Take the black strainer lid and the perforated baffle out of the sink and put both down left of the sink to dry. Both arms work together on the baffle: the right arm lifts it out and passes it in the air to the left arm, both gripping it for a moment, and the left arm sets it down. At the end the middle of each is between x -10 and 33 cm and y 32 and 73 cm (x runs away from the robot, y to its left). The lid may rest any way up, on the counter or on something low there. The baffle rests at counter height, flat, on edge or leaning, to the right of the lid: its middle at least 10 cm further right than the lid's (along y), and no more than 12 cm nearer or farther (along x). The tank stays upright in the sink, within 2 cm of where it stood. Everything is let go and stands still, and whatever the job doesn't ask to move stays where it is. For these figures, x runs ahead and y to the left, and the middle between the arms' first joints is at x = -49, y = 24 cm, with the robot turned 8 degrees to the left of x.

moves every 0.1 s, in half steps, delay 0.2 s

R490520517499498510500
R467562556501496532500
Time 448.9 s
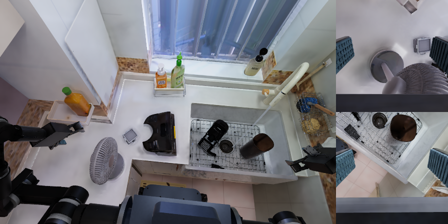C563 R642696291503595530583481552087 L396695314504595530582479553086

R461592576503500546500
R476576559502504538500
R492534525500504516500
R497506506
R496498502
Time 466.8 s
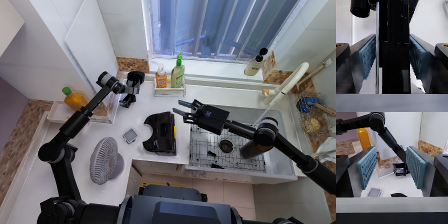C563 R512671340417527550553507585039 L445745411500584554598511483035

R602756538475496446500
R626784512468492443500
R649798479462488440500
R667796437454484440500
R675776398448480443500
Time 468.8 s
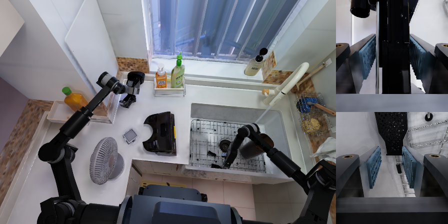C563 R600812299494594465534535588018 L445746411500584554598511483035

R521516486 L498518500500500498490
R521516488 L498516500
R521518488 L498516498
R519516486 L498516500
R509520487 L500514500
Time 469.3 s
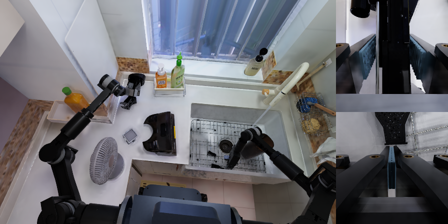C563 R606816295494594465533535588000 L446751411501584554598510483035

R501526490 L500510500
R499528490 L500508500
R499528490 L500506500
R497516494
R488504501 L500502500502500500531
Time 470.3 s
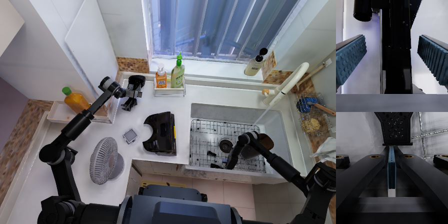C563 R603823293494593465534535587000 L445754411501583555598510484064

R477500506
R473500507
R473500507
R482500506
R482498506
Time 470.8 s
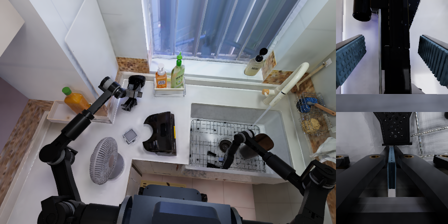C563 R597823294494593465533535587000 L445754411501583555598510483065

R477498506
R471500507
R471500507
R482500506
R482500506
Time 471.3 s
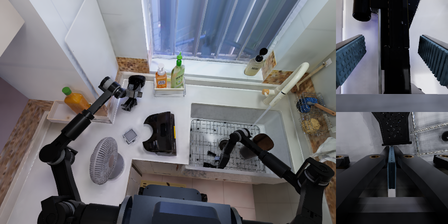C563 R591823296494593465533535587000 L446754411501583555598510483065

R477498506
R471498507
R471500507
R482500504
R494488501
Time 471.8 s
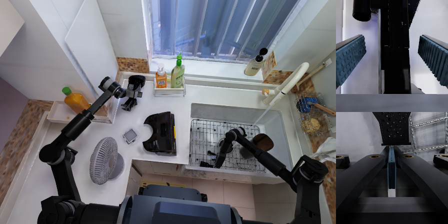C563 R586823297494593465533535587000 L446754411501583555598510483065

R498478498
R492480505500500500520 L499490492
R489486511500500500520 L499480486
R489488511500500500519 L499476486
R487488511500500500505 L499478488
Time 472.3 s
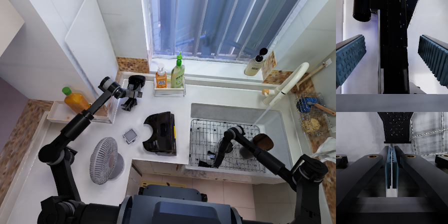C563 R583820298494593465533535588009 L446752410501583555598510483065

R489490511 L499482488
R489490509 L501484488
R491492507 L499486490
R493494507500500500521 L499486492
R493494507500500500521 L499486492
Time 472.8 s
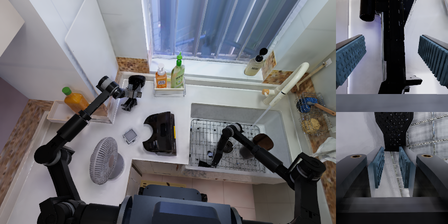C563 R580817301494593465533535588020 L445747407501583556598510483065

R492492505500500500516 L499488492
R492494505 L499490494
R494494505 L499490494
R494494505 L499490494
R496496504 L499492494
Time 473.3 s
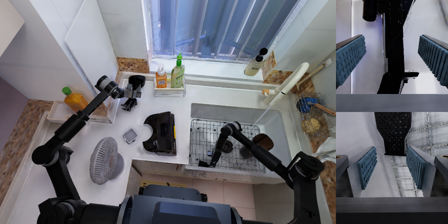C563 R579815302494593465533535588039 L445744405501583556598510483065

R494496505 L500494496
R496496504 L500494496
R496498502 L500494496
R496498502 L500494498
R496498502 L500494498
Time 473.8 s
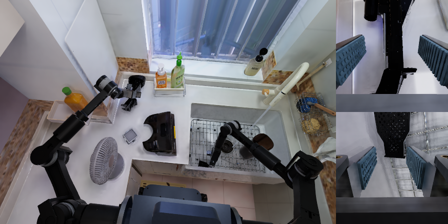C563 R577814303494593465533535588039 L445742404501583556598510483065

R498498502 L500496496
R498498502 L500496496
R498496502 L500496498
R496496502 L500496498
R496498502 L500496498
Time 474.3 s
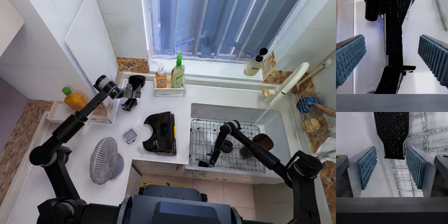C563 R577814304494593465533535588039 L445741403501583556598510483065

R498498502 L500496498
R498498502 L500496498
R498498502 L500496496
R496498502 L500496496
L500496498
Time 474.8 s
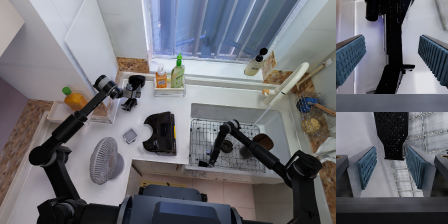C563 R576813304494593465533535588039 L445740403501583556598510483065

hold
hold
hold
hold
R499504490498500502461
R500510478497498506461
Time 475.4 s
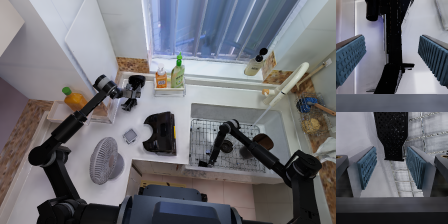C563 R576813304494593465533535588039 L445740402501583556598510483065

R497514474497496508473
R501516474497498506493
R501514474497498506500
R501514474497496506500
R502512478497496506500
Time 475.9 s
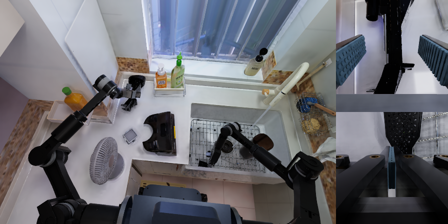C563 R575815300490592463529538588000 L445740402501583556598510483065

R498518484
R499526488
R497528488
R497528490
R497516494
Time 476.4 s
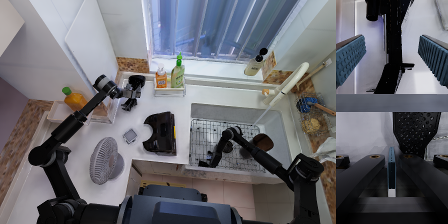C563 R575820295488591461527541587000 L445740402501583556598510483065

R503504508500486498500
R506498520500472498500
R506498523500468500500
R507500525502468500500
R507500525502468498500
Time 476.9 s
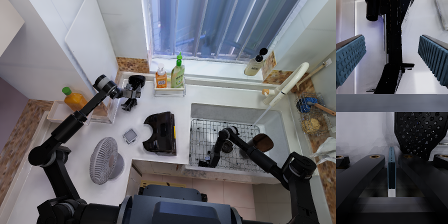C563 R576823295493591458514542590000 L445740402501583556598510483065

R507498527500468498500
R502486516500482500500
R498476504
R498472498
R502482500
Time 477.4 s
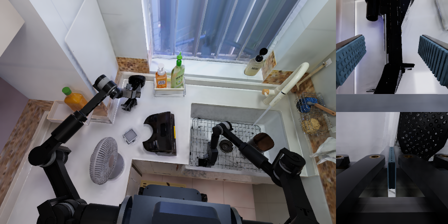C563 R576821301503591459492541591000 L445740402501583556598510483065

R497490506510500501517
R489492513518502500517
R491492515518500502517
R493492513516498502505
R495492513516500500519
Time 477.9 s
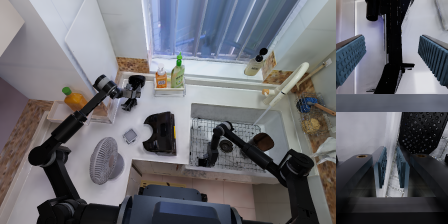C563 R575817302502594466493534594015 L445740402501583556598510483065

R493494511514500501519
R495494511514500501514
R495494509512500501500
R495496509510500501500
R495496509510500501500
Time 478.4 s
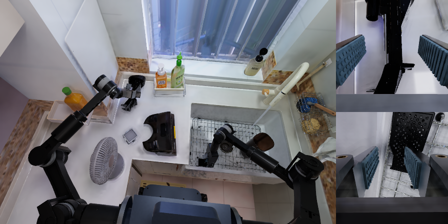C563 R573815305501598479493521598034 L445740402501583556598510483065

R497496506508500501500
R498498504506500499518
R498498504506500499518
R496496504508498501514
R497498506506500501500
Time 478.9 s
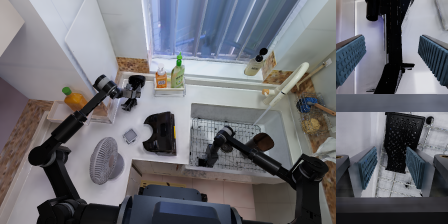C563 R571814306501599487493513599044 L445740402501583556598510483065

R498498504506500499500
R498498504
R498498504504500502500
R496498504506500501500
R498498504
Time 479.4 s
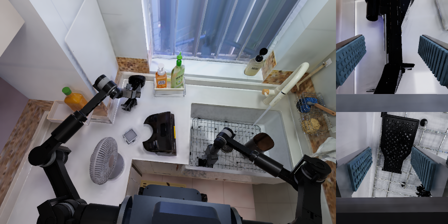C563 R571814308500600492492508599051 L445740402501583556598510483065

R498498504504500500500
R498498502506500499500
R498498502
R496498504504500502500
R496498504506500501500
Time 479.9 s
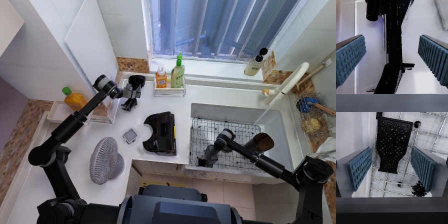C563 R570813309500600497492503600051 L445740402501583556598510483065

hold
hold
hold
hold
hold
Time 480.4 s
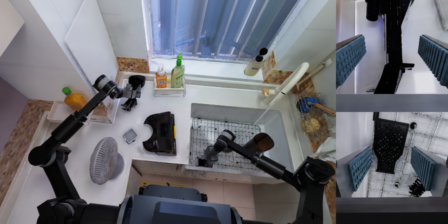C563 R570812310500600500492500600051 L445740402501583556598510483065

R510506497500506500500
R522510496500510500500
R526514495500512500500
R518510496500510500500
R520510496500510500500
R523512494500512500500
R525514493500512500500
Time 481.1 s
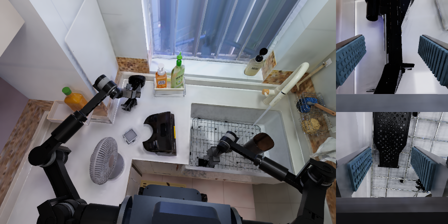C563 R574815309500600500501500600051 L445740402501583556598510483065

R518510496500510500500
R508516499
R502522500
R500524500
R498522500
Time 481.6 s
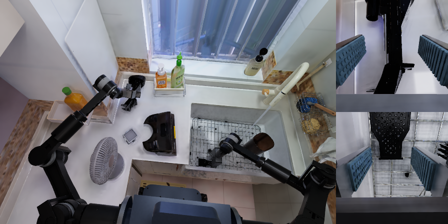C563 R579819308500600500509500600051 L445740402501583556598510483065

R498520500500498500500
R498512500
R498506500
R500506500
R500504500500500500479
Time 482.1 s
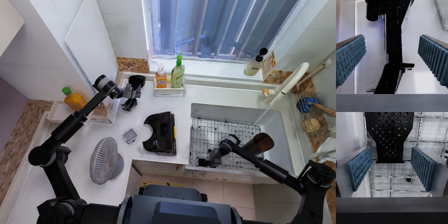C563 R579823308500600500509500600051 L445740402501583556598510483065

R500500500500500500479
R500500500500500500486
R500500498500500500493
R500496500500500500493
R500498500500500500493
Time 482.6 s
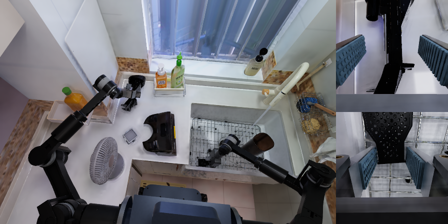C563 R579824309500600500509500600038 L445740402501583556598510483065

R500488500
R502476500
R502472500
R502472502
R502470502
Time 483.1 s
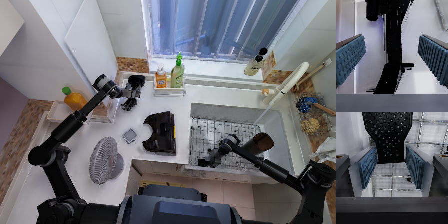C563 R578821308500600500508500600038 L445740402501583556598510483065

R500482500
R500494500
hold
hold
hold
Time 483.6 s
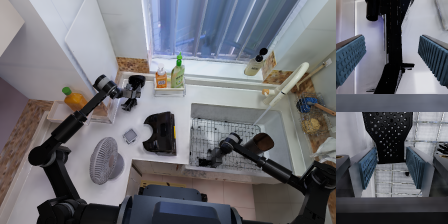C563 R578816308500600500508500600038 L445740402501583556598510483065

hold
R497484514498498498490
R484438544494488497490
R465376572488474499490
R440322578486464503490
R426298562486462505490
R427314535489464507490
R449374515494476505490
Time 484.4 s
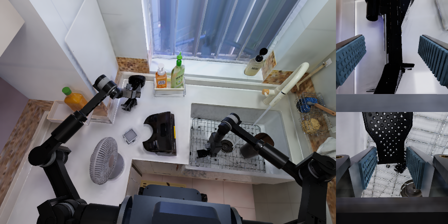C563 R571788321501599490488510599038 L445740402501583556598510483065

R478448504498490502490
R494490501
hold
hold
hold
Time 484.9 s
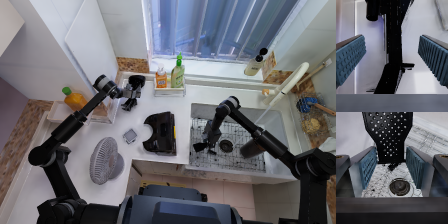C563 R563766325499599486473513596038 L445740402501583556598510483065

R487480515506498501490
R457424551519490504490
R420356584533478505490
R395312591543472506490
R387300572547470503490
R402326546540474500490
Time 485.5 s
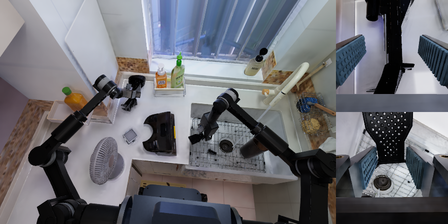C563 R551746336497600502463497593038 L445740402501583556598510483065

R436388522526484499490
R475454507510494499490
R494490501
hold
hold
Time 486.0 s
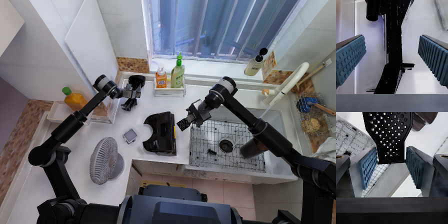C563 R534716345494597526449475583038 L445740402501583556598510483065

hold
L551470485502510498500
L676400428507536493500
L793340338512568495500
L695396378508548499500
L676416328509552507500
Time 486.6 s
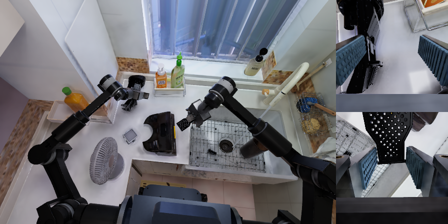C563 R534716345494597525449475583038 L469726391514581557594508466065

L702420233512572519500
L630460310508550515500
L564496353506536516500
L547504365506532518500
L524508421503518510500
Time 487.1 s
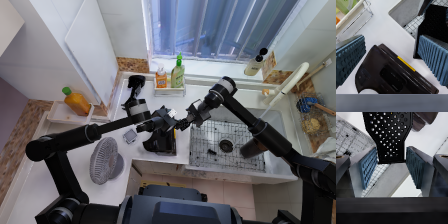C563 R534716345494597525449475583038 L512707343533580550566519427065

L503500488
hold
hold
hold
L508516515
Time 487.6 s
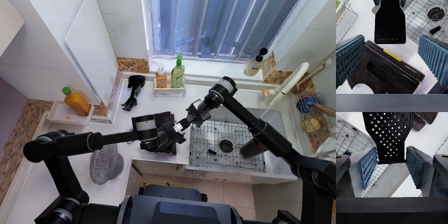C563 R534716345494597525449475583038 L517708329534581548556524421065

L526544540504500498500
L530552541
L516530519
L502508504
hold
hold
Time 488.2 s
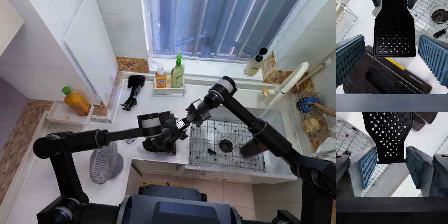C563 R534716345494597525449475583038 L521716337535580550557524421065

hold
L500500500500500498480
L500500500500500498480
L500500500500500500485
hold
L500500500500500500495
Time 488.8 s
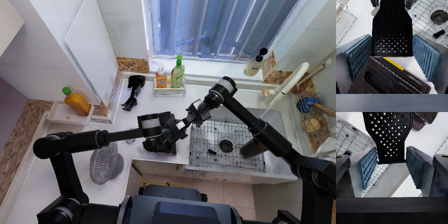C563 R534716345494597526450475583038 L521716336535580549557524421050

L500500500500500500495
L500500500500500500505
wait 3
R500500500500500500518
R500500500500500500518
R500500500500500500515
R500500500500500500505
hold
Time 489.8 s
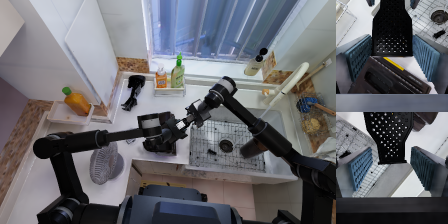C563 R534716345494597525449475582052 L521716336535580549557524421050

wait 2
R502488498
R501476494
R501472492
R501472492
R501472494
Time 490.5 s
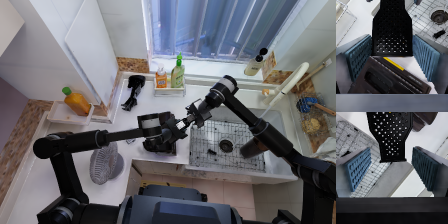C563 R534713344494597525449476583053 L521716336535580549557524421050

R501472492
R499474492
R500486496
R500496500
hold
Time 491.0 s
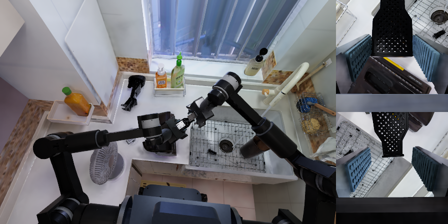C563 R534707342494597525449476583053 L521716336535580549557524421050

hold
L496502517498496496500
L480514562493484489500
L454538619486472483500
L414572661482460482500
L369612676480452484500
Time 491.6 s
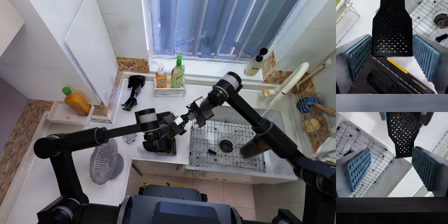C563 R534706342494597525449475582053 L518718345535580549564518425050

L334646665479450488500
L318662633481452494500
L336646589486462501500
L390598545490478503500
L455540515496492500500
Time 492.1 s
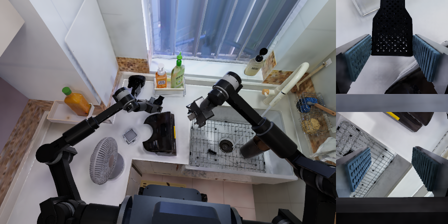C563 R534706342494597525449475582053 L481751385523584549590500456050

L492508503
hold
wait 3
L501510506
L501520512
L503524514
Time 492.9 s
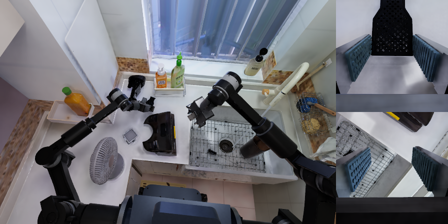C563 R534706342494597525449475582053 L471759389520586547593500462050

L504524516
L504524516
L503524514
L503518510
L501512506500498500500
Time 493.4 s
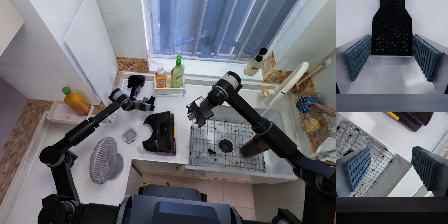C563 R534706342494597525449475582053 L472765393520586547593499462050

L500510502
L500506500500500500514
L500502500500500500512
L500500500500500500510
hold
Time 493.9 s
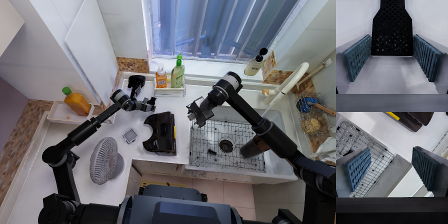C563 R534706342494597525449475582053 L472768394519586548593500463055

hold
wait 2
L497490494
L495480488
L495476486
L493476487
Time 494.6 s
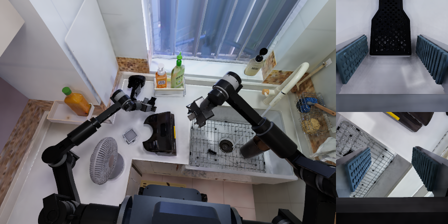C563 R534706342494597525449475582053 L472767393520586548593500462060

L493474487
L493474487
L495476486
L493478487
L495486492
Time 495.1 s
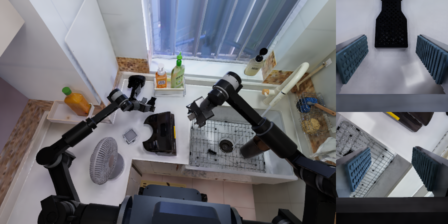C563 R534706342494597525449475582053 L471760389520586548593500462060

L498496500
L500500500
hold
hold
hold
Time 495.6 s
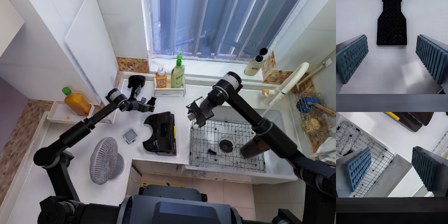C563 R534706342494597525449475582053 L470758388520586548593500462060

hold
hold
hold
hold
hold
